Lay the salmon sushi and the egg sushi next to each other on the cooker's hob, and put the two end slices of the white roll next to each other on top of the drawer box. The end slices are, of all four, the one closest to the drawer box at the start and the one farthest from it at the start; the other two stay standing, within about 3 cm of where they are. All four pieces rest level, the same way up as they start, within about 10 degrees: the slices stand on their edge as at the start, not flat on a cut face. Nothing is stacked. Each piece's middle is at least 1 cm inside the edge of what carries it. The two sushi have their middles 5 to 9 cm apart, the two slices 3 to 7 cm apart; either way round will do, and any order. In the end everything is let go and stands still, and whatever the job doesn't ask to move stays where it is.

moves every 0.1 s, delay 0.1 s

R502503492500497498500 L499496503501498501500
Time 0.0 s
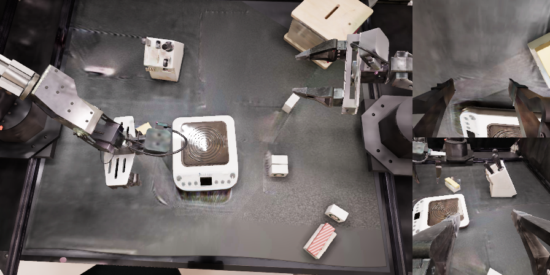C570 R544641340405526516514493599064 L465686301520598490498510599064

R505506485500495497500 L498492507501495501500
R508511472500490495500 L497489513502490501500
R510513463500487494500 L498484518502487500500
R509511467500488494500 L498486516502489500500
R510512467500488493500 L498488518503488500500
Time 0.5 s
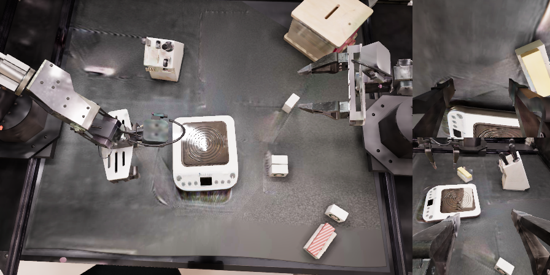C570 R546646331406532506504492600064 L463684305518598495487507599064

R510513464500486492500 L496489520504486500500
R509511468501488493500 L497490516503489500500
R510511467501487492500 L496491518503487500500
R511512465502486491500 L495492521504484499500
R508507472501489493500 L497494517503488499500
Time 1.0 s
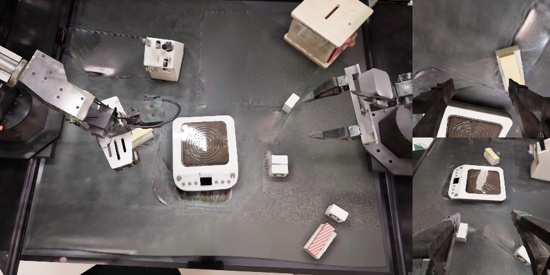C570 R550652318411544489484492598064 L461681313516599503468502595064

R507506470502488492500 L497496518503487499500
R507507467503487491500 L495498522504483499500
R509509461504484488500 L495503522504484498500
R510509459504484488500 L497508518502488498500
R510509460504485487500 L500505510501494498500
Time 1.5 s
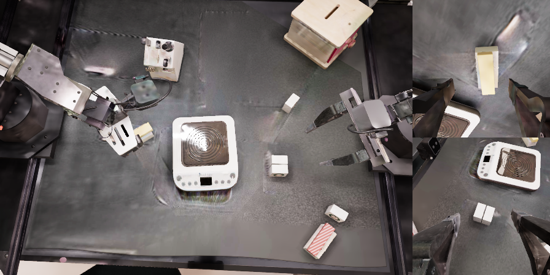C570 R555659304423559475464493593064 L459681322515598512448498585064

R510508460505484487500 L500502505501497499500
R509507461506485488500
R509507461506486488500
R509507463506486488500
R509507464506487489500
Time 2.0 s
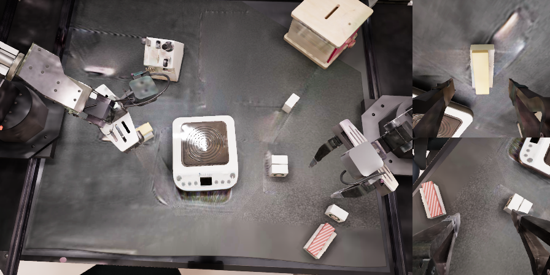C570 R559666288445577467444495583064 L459682323516598513445498583064

R508507465505488490500
R509507465505488491500
R508507466505489492500
R507508467505490493500
R504503476503493496500
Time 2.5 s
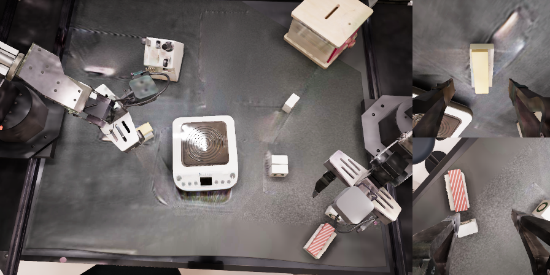C570 R563674274467589469430499571064 L459682324516598513444498583064

R503502479501495498500
R503502480500496499500
R503502479500496499500
R502501481500496499500
R499497485
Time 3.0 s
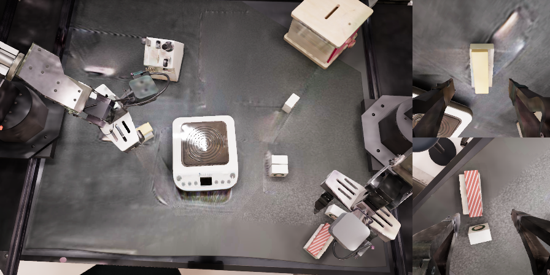C570 R565678268473592471426499567064 L459682324516598513444498583064

R500497487
R500497488
R500497487498498501500
R500497487
R499497487498498502500
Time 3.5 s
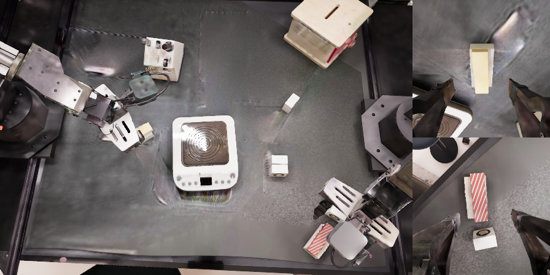C570 R565680266475593472426500567064 L459682324516598513444498583064

R500496487498498502500
R500495488498499502500
R499493490497499502500
R499493491497499502500
R499492492498499502500
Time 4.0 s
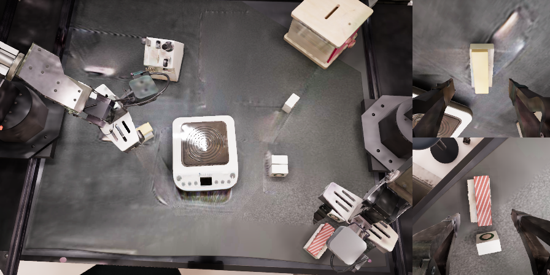C570 R565681265474592472426500567064 L459682324516598513444498583064

R499493494
R499493493
R499494495
R499495496
R500496497
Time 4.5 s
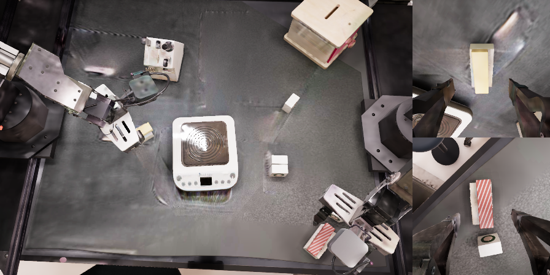C570 R565681263474592471425500566064 L459682324516598513444498583064

R500497499
hold
hold
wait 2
R500505500 L500506500
R499510499 L500511501
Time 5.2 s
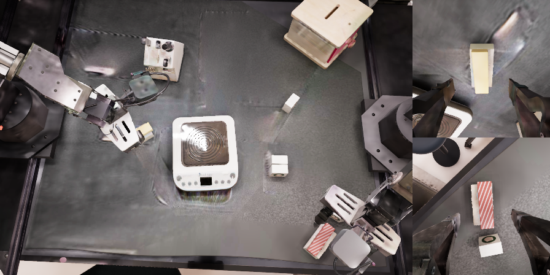C570 R565680263473591470425500566064 L459682324516598513444498583064

R498521498 L500521501
R499531499 L501529502
R500533500 L500529502
R501531500 L501524502
R502525502 L500517503
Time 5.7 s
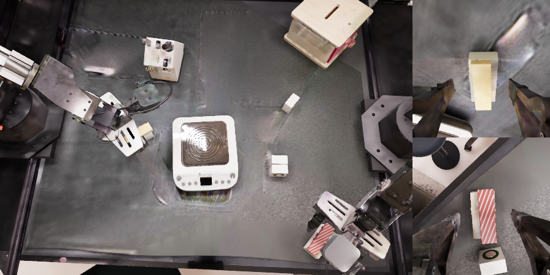C570 R563687260472591469425500566064 L459691323516598513444498583064

R503519504 L499511503
R504512504 L499505503
R503508504 L499503502
R504507505 L498502502
R504506505 L498501502
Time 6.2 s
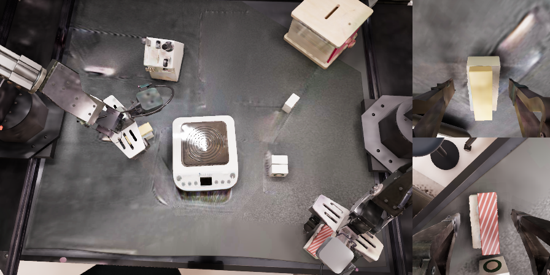C570 R562691260472591469425500566064 L460695324516598513445498583064

R504506504 L498501502
R504506504 L499501502
R503506505501499499460 L499501502500499500460
R502503503500499499460 L499500501500499500460
R501501502500500499471 L499500500500500500472
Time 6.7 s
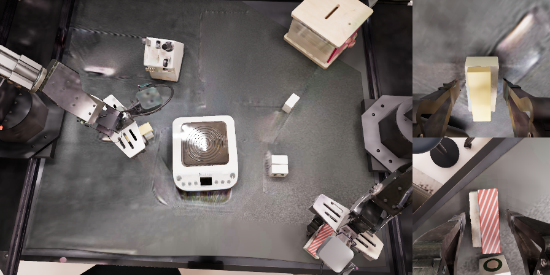C570 R563693261473591469424500566043 L459695324516598513444498583043

R499501502500501500486 L499500500500500500487
R499501501500500500486 L499500500500500500487
R500501501500500500486 L500500500500500500487
R501495503 L500494500
R501489504 L498489499
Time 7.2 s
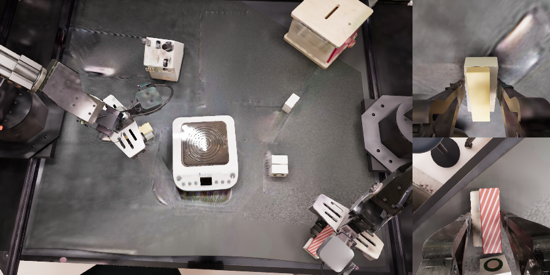C570 R563693261473591469424500566035 L459695324516598514444498583036

R502478505 L499477498
R502468504 L500467496
R502469503 L503468496
R499473501 L505472495
R497481497 L507482494499502498490
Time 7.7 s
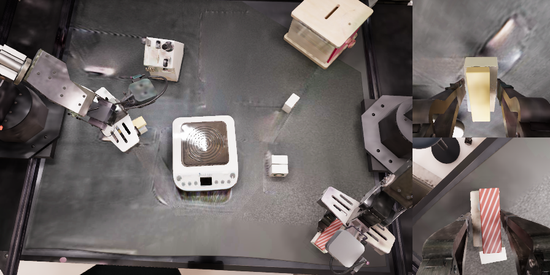C570 R566684264475592471424500565035 L456686325514598514442496581036

R495487496 L508488494499502498490
R495491496 L508492494499502498490
R494491495 L508493494499502497490
R495492494 L508493495499502497490
R495492494 L508493495500502497490
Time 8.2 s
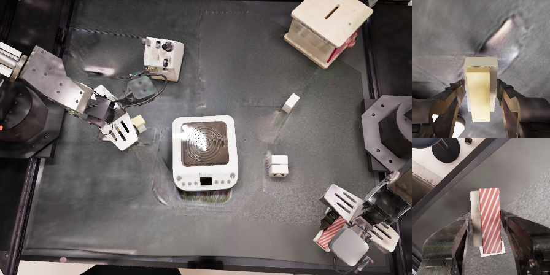C570 R566683264475592471424500565035 L456685325513598514442496582036

R496494496 L507494496
R498496498 L504496497
R498498499 L502499499
hold
hold
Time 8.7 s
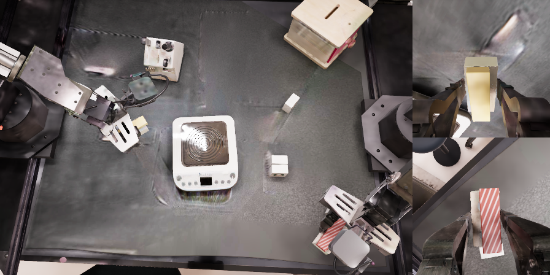C570 R565681263474591469424500565035 L458683324516598514444498583036

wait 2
R492494505501501500490
R485487510501502500490
R476484517500507499490
R471485520500510499490
R474488518500509499490
R472491518500510499490
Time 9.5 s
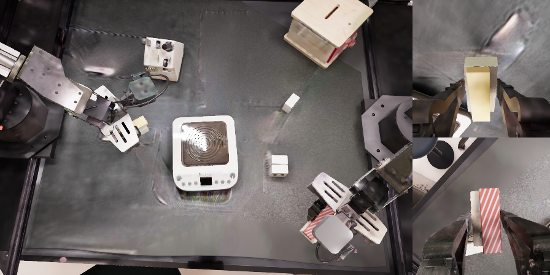C570 R557676269472592472430500571035 L458683324516598514444498583036

R470493520500512499490
R469496520500513499490
R468499522501514499490
R468500522501514499490
R469500522501514498490
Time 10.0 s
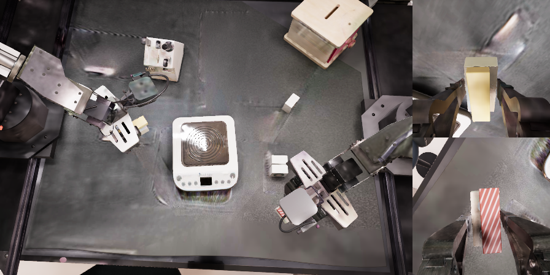C570 R544673279468592478444500583035 L458683324516598514444498583036

R468499523500514499490
R467499523500514499490
R466499523500513499490
R466500523500513499490
R466499522500513499490
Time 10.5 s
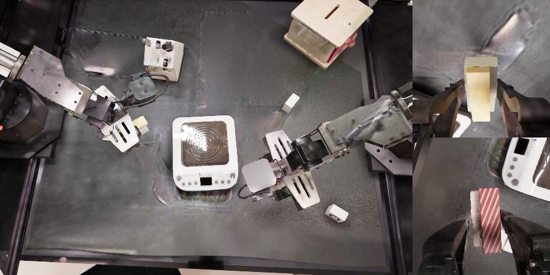C570 R529671289465592485462500592035 L458683324516598514444498583036

R467500522501513499490
R466499522501512500490
R466499523500512501490
R467499523500511501490
R466501523500511501490
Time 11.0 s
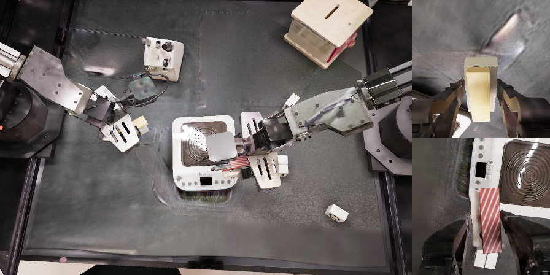C570 R513671301462592493481500598035 L458683324516598514444498583036

R466503523500511501490
R468504521500510501490
R476512515500507501490
R483518508500504500490
R487519503
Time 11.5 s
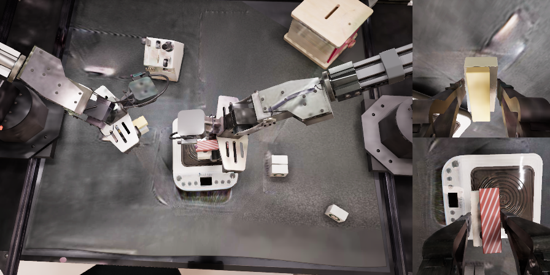C570 R502675310461592498494500600035 L458683324516598514444498583036

R490514501500502501490
R493511500
R495509501
R496508500
R498509500
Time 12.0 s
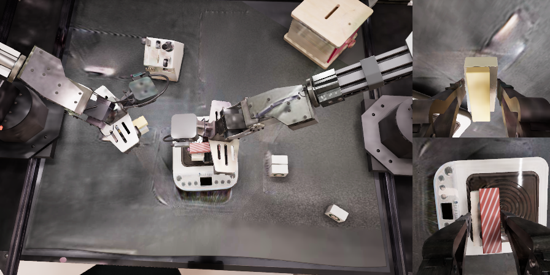C570 R499680310461592498495499600035 L458683324516598514444498583036

R498507500
R498506500
R498507500
R500508500
R500504500
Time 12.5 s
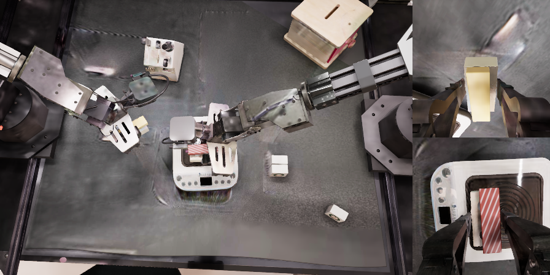C570 R498683310460592498495499600035 L458683324516598514444498583036

R501502500
R501502501
R501502500
R502502500
hold
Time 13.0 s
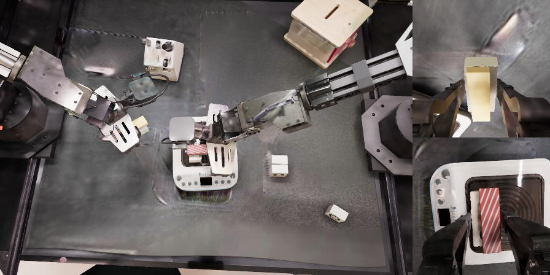C570 R498683310460592498495500600035 L458683324516598514444498583036

R501502500
hold
R501503500
R501505500
R501504500500500500514
R500502500500500500513
R500501500500500500509
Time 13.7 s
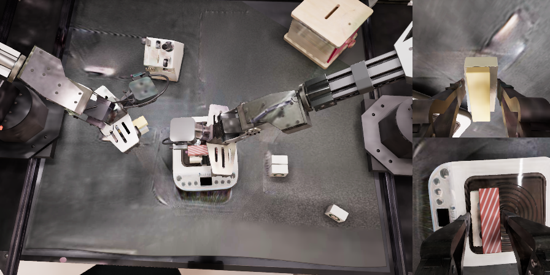C570 R498685310460592498495500600046 L458683324516598514444498583036

hold
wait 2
R503489501
R505477500
R512461500500499500500 L507490501500501501490
R515450497500497501500 L515481502500502501490
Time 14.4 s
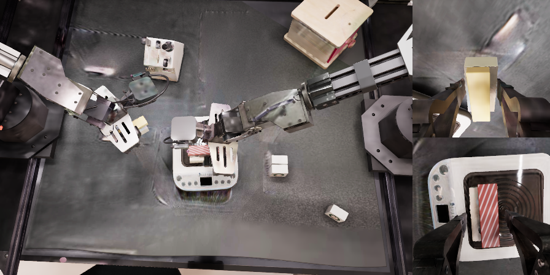C570 R500682310461592499496499600047 L459683324516598514444498583036

R524459493500494500517 L527480503499506501490
R532474489500491499517 L535483506499508501490
R530486485500490499509 L533487506499507501490
R533492483499489499500 L533491506500509501490
R536495482500487498500 L535493506500511501490
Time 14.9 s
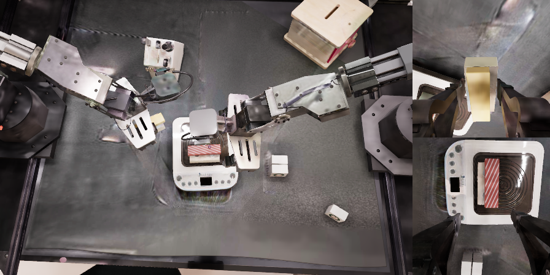C570 R512670308463593495486500599063 L472676323515598511456497590036

R535496483500488498500 L534494506499510500490
R536498483500488499500 L535494507499511500490
R538500482500487499500 L537493507499512499490
R536500483499487499500 L535493506499512499490
R537501482499486499500 L535495506499512498490
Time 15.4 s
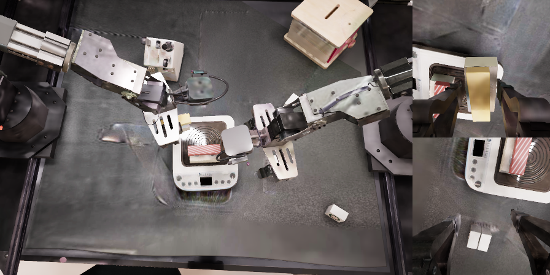C570 R527670301468594489469500595063 L487674324517598507476497597036

R538501483499486500500 L536496507499512498490
R536501483499486500500 L534497507499511497490
R537502483499485500500 L526506506499507497490
R538503483499485500500 L520516505499504498490
R535503484499486500500 L515519504499503498490
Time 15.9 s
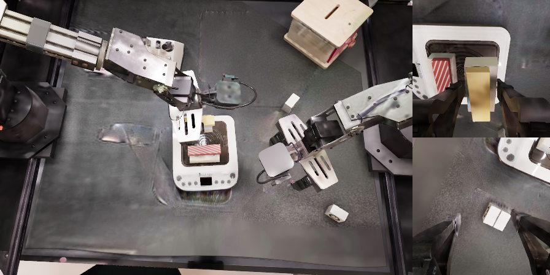C570 R541670295470594482452501588063 L498677325518598504491498600036

R536503483499485501500 L511516504
R538503484499484501500 L508513504
R534504485499486501500 L505510504
R534505485499485501500 L502508505
R537507484499484501500 L501507504
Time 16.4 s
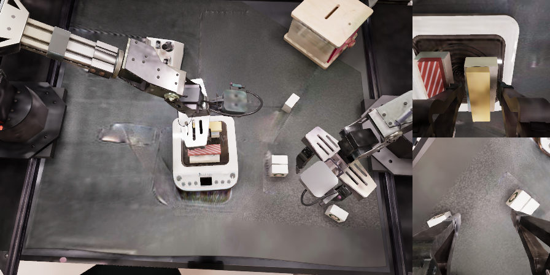C570 R556671289472593475435501576063 L502684324520598503494499600036

R533507486499486500500 L500506505
R529509487499487500500 L499504505
R526511488499489500500 L498501505
R523511488500491500500 L498500504
R520510490500492500500 L498500504
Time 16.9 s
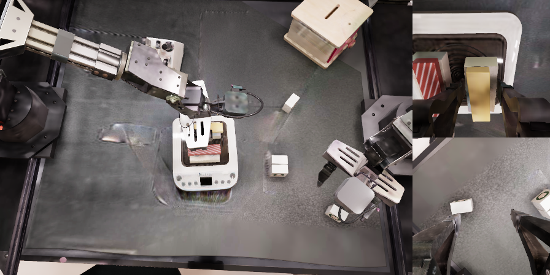C570 R568674283475592468422501562063 L502686325521598503494499600036

R515508493500494500500 L498500504
R512509494500495500500 L499499503
R510509494500497499500
R509509495500497499500 L500498499
R508509496 L501498499
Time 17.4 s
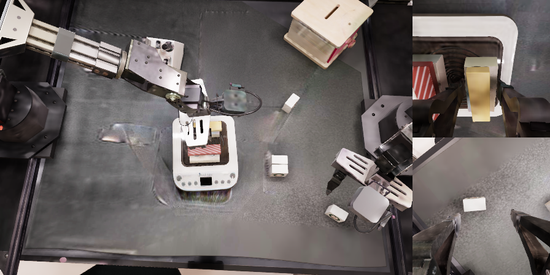C570 R572676280476591466418500557063 L502687326520598503493499600036

R508509496 L501497499
R508509496501498498500 L500498499
R508510496502498498500 L501498499
R506507497 L500498500
R505506498 L500498500
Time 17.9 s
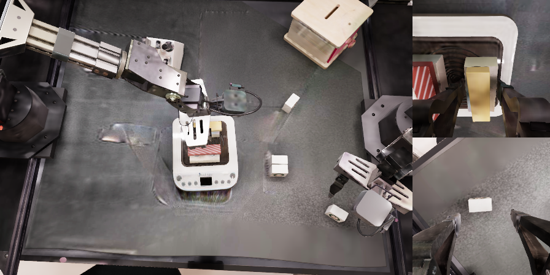C570 R574678279476591466417500556063 L502687326520598502493499600036

R503504499 L501498499
R503505499
R503505499
R503504499
R503503499
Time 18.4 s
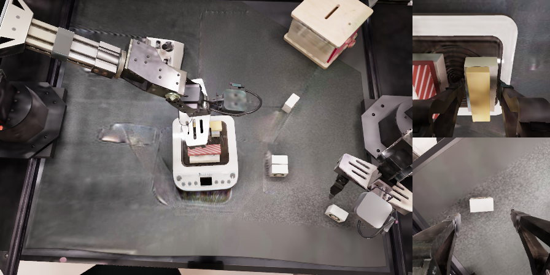C570 R575679278477591466417500556063 L502686326520598502493499600036

R502502500
hold
hold
hold
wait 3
R500505499 L500499500500500500514
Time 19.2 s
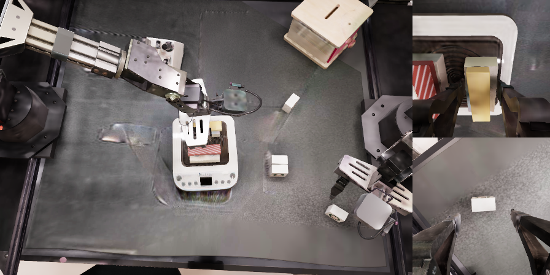C570 R575679278478592466417500555063 L502686326520598502493499600036

R499509498 L500499500500500500513
R498518497499500500500 L501500501500500500510
R498523497
R497525496
R497524496
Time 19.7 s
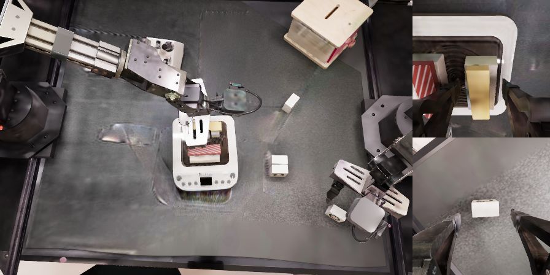C570 R575686277479592466416501555063 L502686326520598502493499600048

R498519498 L499491500
R499513498 L498482500
R499506499 L497469500
R500502500 L496460499
L497464499
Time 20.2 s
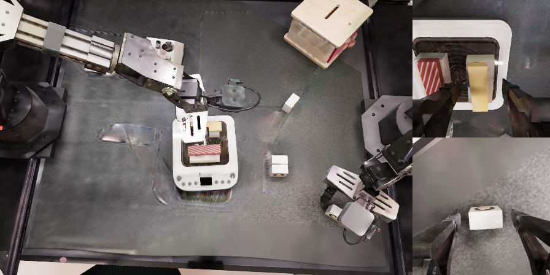C570 R574692276478591466417501556063 L500680326519598503493499600048

L490469500
L482472499
L475478500
L469486500
R500499500500500501460 L473494500
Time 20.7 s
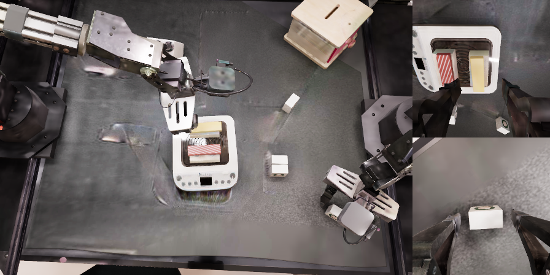C570 R574693276478591466417501556063 L494666327522598502492499600048

R500500500501499501460 L479497499
R500500500500500500473 L487501498
R499499500500500500487 L493504498
R499499499500501500487 L496505498
R499499500500500500487 L496505498
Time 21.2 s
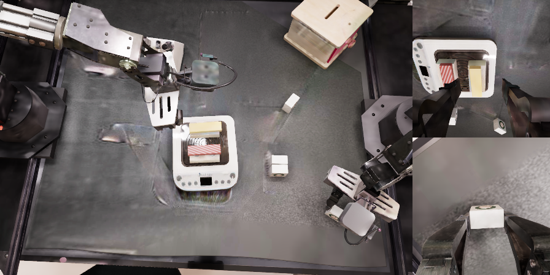C570 R574693276478592466417501555036 L488663327522598502492499600048

L497506497
L497506497
R499496500 L498504498
R499492501 L499503499
R499485502 L499502500
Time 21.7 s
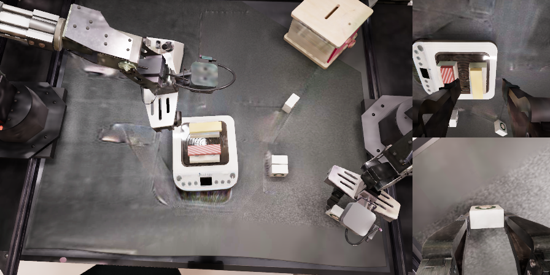C570 R575692276479592466416501555036 L487664327521598502493499600048

R500481502499500500490 L500502499
R498484501 L499502499
R497485501 L499502500
R497487501
R497488501
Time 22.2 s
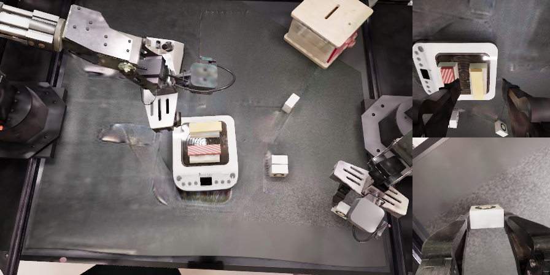C570 R576686278480592466416501554036 L487664327521598502493499600048

R496489501
R496490500
R496493500
R497493500
R497492500
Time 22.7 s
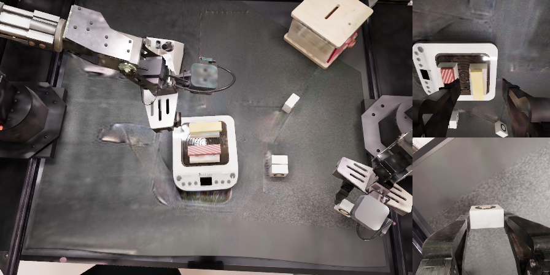C570 R576683278480592466415501553036 L487664327521598502493499600048

R497491500500502501490
R496493499
R495495498
R497497497
R497497497
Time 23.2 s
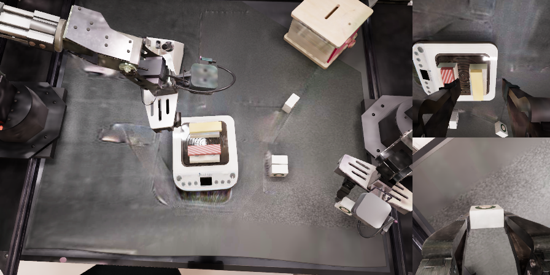C570 R576681279478592467416500555036 L487664327521598502493499600048

R497497497
R497497497
R498499498
hold
hold
